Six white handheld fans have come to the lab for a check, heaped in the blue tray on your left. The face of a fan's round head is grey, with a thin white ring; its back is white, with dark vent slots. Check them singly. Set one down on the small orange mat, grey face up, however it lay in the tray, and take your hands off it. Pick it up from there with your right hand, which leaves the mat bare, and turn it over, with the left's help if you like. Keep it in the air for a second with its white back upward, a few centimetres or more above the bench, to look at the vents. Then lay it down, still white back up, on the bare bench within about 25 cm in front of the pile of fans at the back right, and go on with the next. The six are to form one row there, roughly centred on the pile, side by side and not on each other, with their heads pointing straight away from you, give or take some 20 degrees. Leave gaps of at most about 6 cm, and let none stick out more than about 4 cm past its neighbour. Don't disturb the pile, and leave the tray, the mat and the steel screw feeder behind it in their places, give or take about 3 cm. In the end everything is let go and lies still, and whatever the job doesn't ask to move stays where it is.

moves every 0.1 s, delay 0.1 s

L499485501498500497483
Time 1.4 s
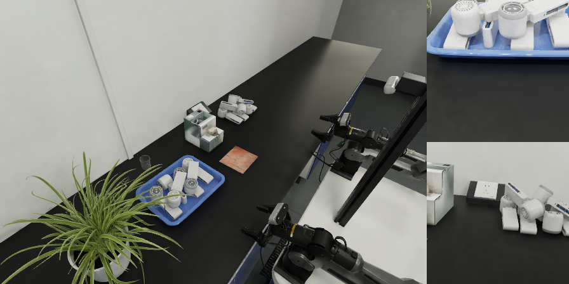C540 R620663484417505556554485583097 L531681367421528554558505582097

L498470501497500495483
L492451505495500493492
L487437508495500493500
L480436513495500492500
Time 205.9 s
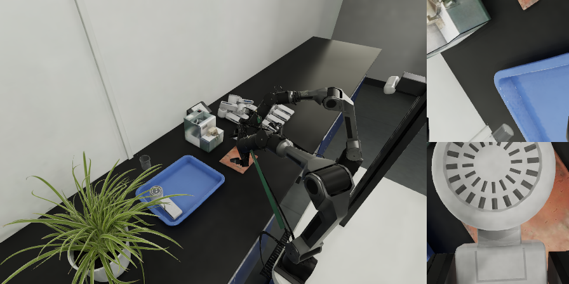C540 R540687482453587483581550530044 L512664434456571555521567429081

R517508540519493500490 L461519485502481484500
R517507541520492499490 L462519484503481484500
R518507541520492499490 L462518483504481484500
R519506541520492498490 L463518482505481485500
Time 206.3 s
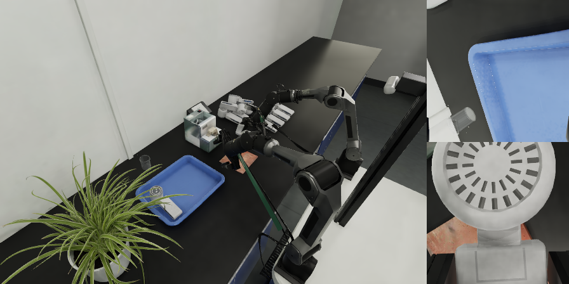C540 R544689492454589493579544543044 L501668430457575549542565437081

R520506541520491498490 L464517481506481485500
R520505541520491497490 L465517481506481485500
R521505541521490496490 L465516480507482485500
R521504540521490496490 L465515479508482485500
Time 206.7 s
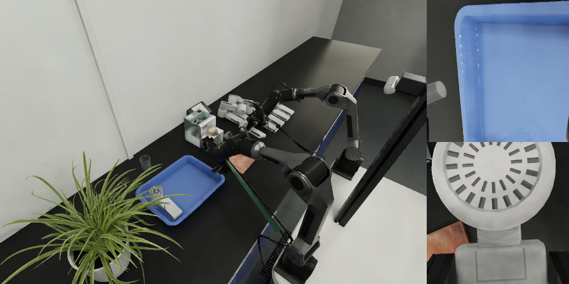C540 R551691506457590505575532558044 L488672423458579545565561454081

R522503540521489495490 L466514478508482485500
R523503540521489495490 L467513478509482486500
R524502539521489495490 L468513477509482486500
R524501539521489494490 L469512477510482486500
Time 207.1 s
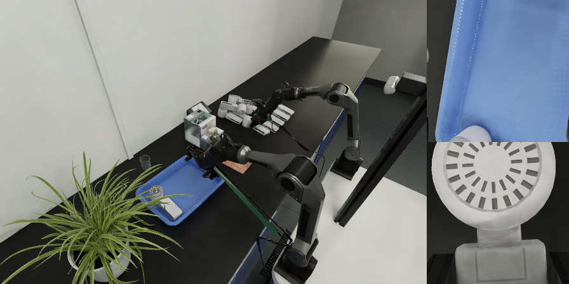C540 R557693515460590515570520569044 L479675417459580544578556471081

R521500534519489494490 L470511476511482486500
R518499530517490495490 L470510475511483487500
R511499521513492496490 L471509475512483488500
R506499514509495498490 L472508475512483488500
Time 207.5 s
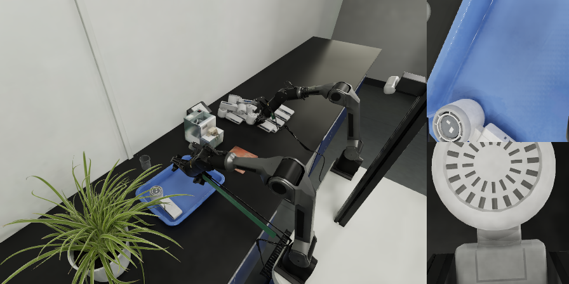C540 R563693524462590523564507577044 L468678409460580544587548492081

R503498509507497499490 L473507474513483488500
R502498508506497499490 L475506475513484489500
R502498508506498499490 L484504482511489491500
R502498508506498499490 L488503485510491492500
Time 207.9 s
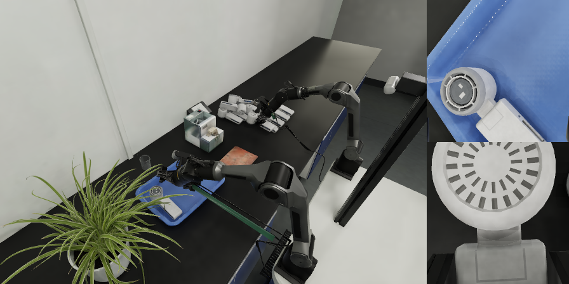C540 R564693525463589525563504578044 L458680400459579545591539513081

R501499506504498500490 L490501487509492493500
R500499504 L491501488508492494500
R500499502 L492500489508493495500
L496500493507495495500
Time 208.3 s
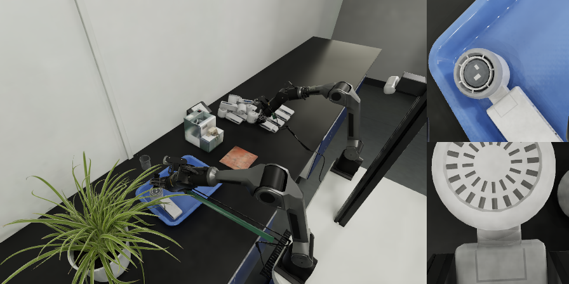C540 R564693526462589527562502579044 L455681397459578546591536520081

L497499495507495495500
L498499495506496496500
L498499494507496495500
L498499494507495495500
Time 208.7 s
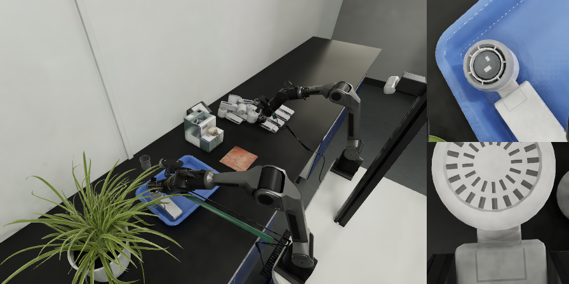C540 R564693526462589527561502579044 L452681395458578547591534525081

L498499494507495495500
L499499496506496496500
L501498498506497496500
L503498500505498497500
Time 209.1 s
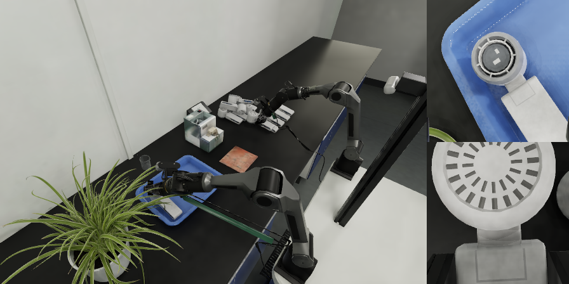C540 R564693526462589527561502579044 L451682393458577547590532528081

L503497501505499497500
L504497501505499497500
L504497501505499497500
L503498500503499498500
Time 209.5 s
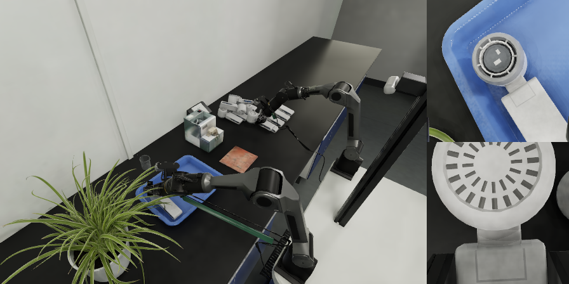C540 R564693526462589527561502579044 L451681393458577549590530530081

L503499500
L503500500
L503500500
L502499500
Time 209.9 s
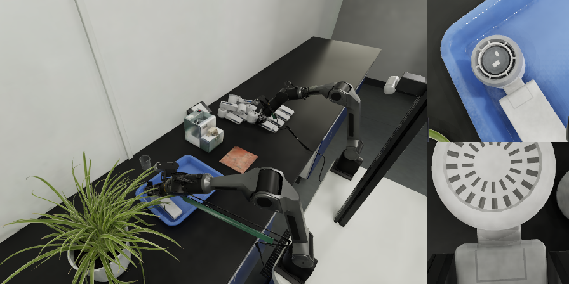C540 R564693526462589527561502579044 L451682393459577549591529531081

hold
hold
hold
hold
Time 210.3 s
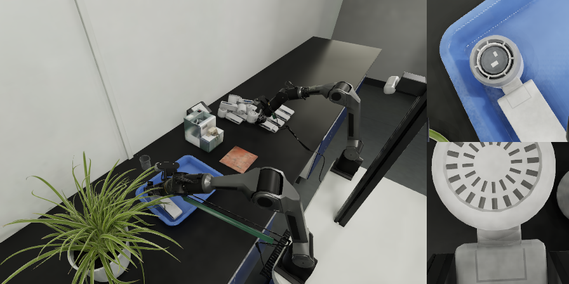C540 R564693526462589527561502579044 L452681393459577550591529531081

hold
L497503502500500499500
L495506505500501498500
L492508508
L491510509499500497500
L487516514498500496500
L484521519497501495500
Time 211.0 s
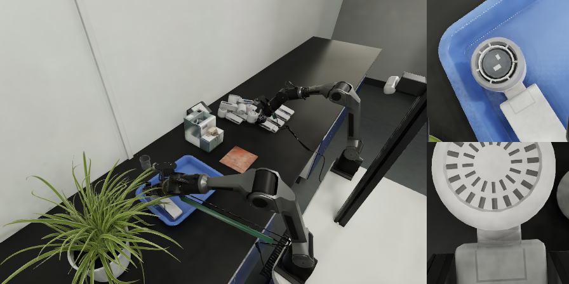C540 R564693526462589527561502579044 L449684395461578549591526531081

L484525522497501495500
L486526521497501495500
R500508500 L488522518498501496500
R500516500 L488518517
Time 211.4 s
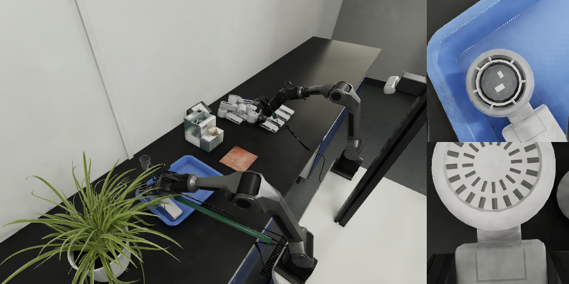C540 R564693526462588527561502579044 L443694401467582547593521530081

R501525500501501500490 L490515515
R501532500 L490513515
R501532499 L491510513
R501529499 L491507512499500503500
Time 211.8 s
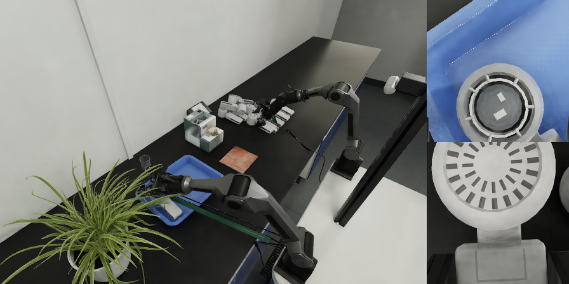C540 R564700526461588528562502578044 L441699405468582547594519529081

R500523499 L492505510499500503500
R499519499 L492503510500500503500
R499514499500499499514 L492499508500499504460
R499510499500499499513 L493496505500499504460
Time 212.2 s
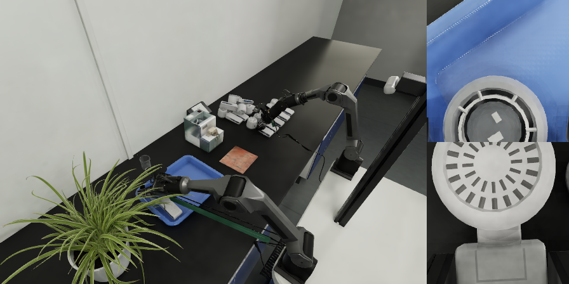C540 R564704526461587529562502578050 L440703407469583547594519529062

R500508498500499499511 L494493504500499504460
R501509498 L495494502500500503460
R502509497 L495494502500500503460
R502509497 L495494502500500503460
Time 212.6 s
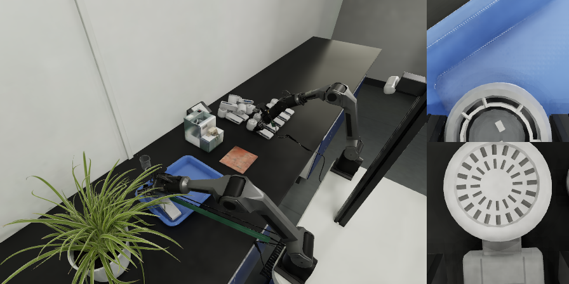C540 R564704527460587529562502578056 L440703407469583547594519529056

R505494494499499497500 L497480501
R508477491 L500466500500500501490
R510458485 L502458500
R508444481 L504454501
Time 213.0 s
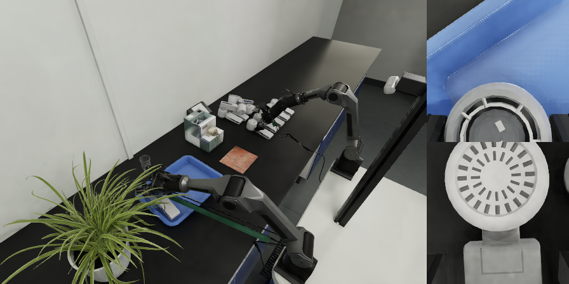C540 R566697524462588528562502579056 L439697407468583546594520529056

R505454483 L504464501
R503469488 L503477501
R502483493 L503487501
R502488496 L503490501
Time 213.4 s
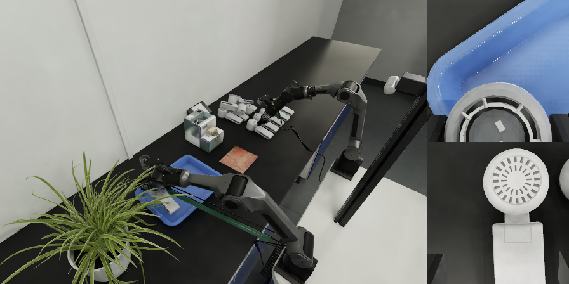C540 R567688520461588528561502579056 L439692407468583546594520529056

R501488496 L502490501
R501487496 L502490502
R501487496 L502491501
R500489497 L501493501
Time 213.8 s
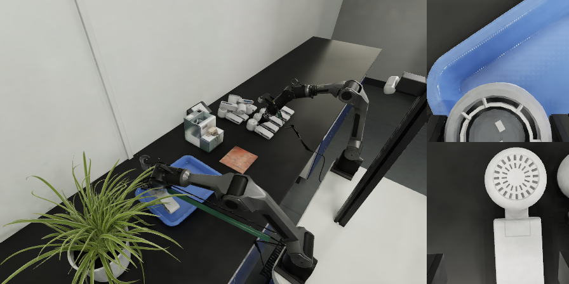C540 R568685519462588528562502579056 L440690407468583546594520529056

R500492499 L500496501
R500495499
R500496500
R500496500
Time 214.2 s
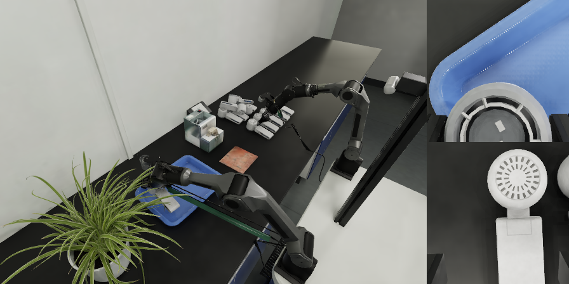C540 R568684519462588528562502579056 L440689407468583546594520529056

R500496500
R500496500
R500497500
hold
